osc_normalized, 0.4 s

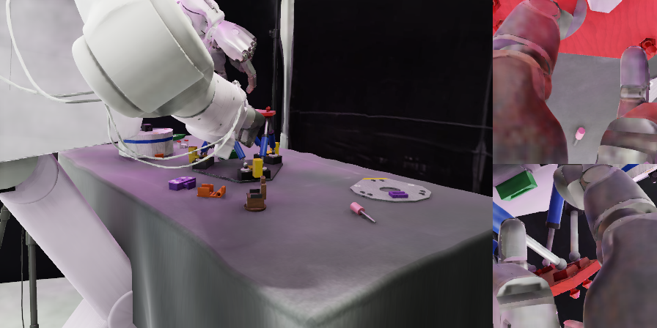R 317 -82 100, 16 63 -76, -98 2 -19, 32, tips -51 -77 196, -48 -115 195, -27 -78 95, -8 -80 90, 11 -87 79. L 426 4 210, 28 12 -95, 65 -76 10, 33, tips -51 74 194, -50 116 194, -30 81 94, -8 84 90, 10 90 79. Camera -225 -891 267, 58 78 -22, 80 -60 0

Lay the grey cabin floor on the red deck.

[0.097, -0.016, -0.006, -0.007, -0.080, 0.012, 0.28, 0.000, 0.000, 0.000, 0.000, 0.000, 0.000, 0.000, 0.000, 0.000, 0.000, 0.000, 0.000, 0.000, 0.000, 0.000, 0.000, 0.000, 0.000, 0.000, 0.000, 0.000, 0.26, 0.000, 0.000, 0.000, 0.000, 0.000, 0.000, 0.000, 0.000, 0.000, 0.000, 0.000, 0.000, 0.000, 0.000, 0.000]
